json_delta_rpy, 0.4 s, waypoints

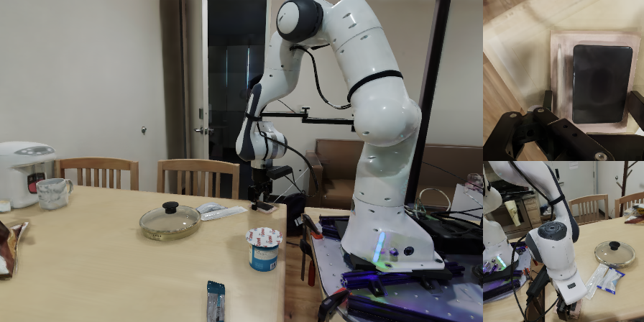R 311 -335 7, 0 0 -100, 50 87 0, 78. Camera 252 618 420, 14 -96 -23, -99 -15 2

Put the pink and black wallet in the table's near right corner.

{"arm": {"position": {"x": 1.0, "y": -0.2, "z": 1.0}, "rotation": {"roll": 0.0, "pitch": 0.4, "yaw": 0.0}, "grip": 1.00}}
